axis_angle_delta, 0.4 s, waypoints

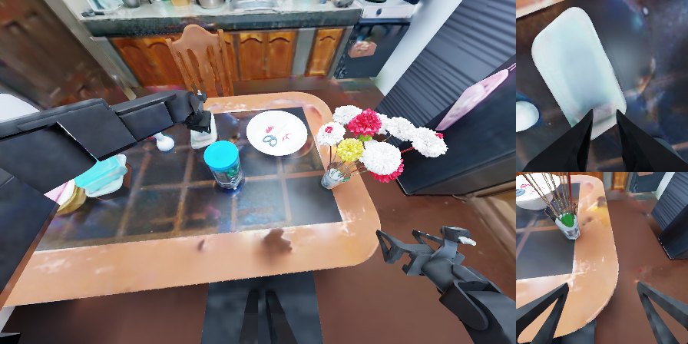R 270 -363 101, 79 0 -62, 0 -100 0, 99. L 674 256 88, 24 -6 -97, -16 -99 2, 34. Base. Camera 216 27 533, 50 0 -87, 1 -100 0

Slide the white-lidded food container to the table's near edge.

right position: 0.0 0.0 0.0
left position: 0.1 0.9 0.0; rotation: 0.77 -0.23 0.60 0.9; gripper: 3.6
base: 0.0 0.0 0.0
